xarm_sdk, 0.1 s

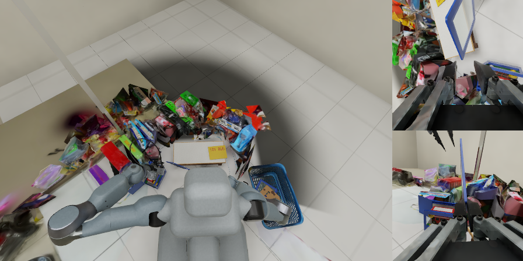R 301 75 318, 36 93 0, 92 -35 18, 4. L 312 251 419, 43 -35 -83, -82 24 -52, 28. Camera -85 35 1647, 47 -1 -88, -3 -100 -1
right.set_servo_cartesian([301.2, 75.4, 318.1, 90.9, -79.9, 158.2])
right.set_gripper_position(33)
left.set_servo_cartesian([312.0, 251.1, 418.9, -147.9, -10.6, -112.8])
left.set_gripper_position(232)

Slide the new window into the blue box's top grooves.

right.set_servo_cartesian([300.2, 80.1, 323.8, 89.8, -76.1, 159.8])
right.set_gripper_position(0)
left.set_servo_cartesian([311.8, 251.2, 418.8, -147.8, -10.5, -112.8])
left.set_gripper_position(239)
